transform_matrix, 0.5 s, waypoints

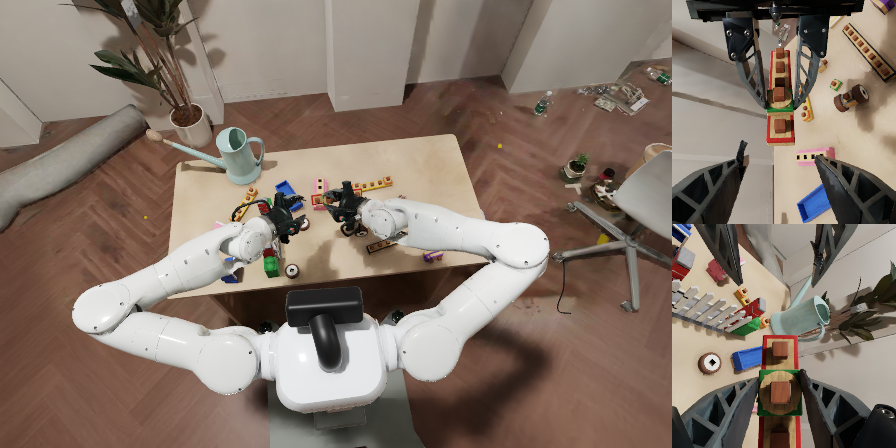R 469 -21 307, 57 64 -51, 64 3 76, 30. L 435 65 329, 65 -55 -53, -63 0 -77, 52. Camera -138 -21 1304, 46 -1 -89, -6 -100 -2
right matrix: -0.508 0.644 0.572 0.469 0.766 0.033 0.642 -0.021 0.395 0.764 -0.510 0.307; gripper: 0.030
left matrix: -0.426 -0.633 0.646 0.435 -0.835 0.000 -0.550 0.065 0.348 -0.774 -0.529 0.329; gripper: 0.052

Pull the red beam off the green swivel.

right matrix: -0.510 0.639 0.576 0.478 0.767 0.036 0.640 -0.012 0.389 0.768 -0.508 0.301; gripper: 0.000
left matrix: -0.427 -0.633 0.646 0.451 -0.819 -0.032 -0.573 0.044 0.383 -0.774 -0.505 0.319; gripper: 0.051
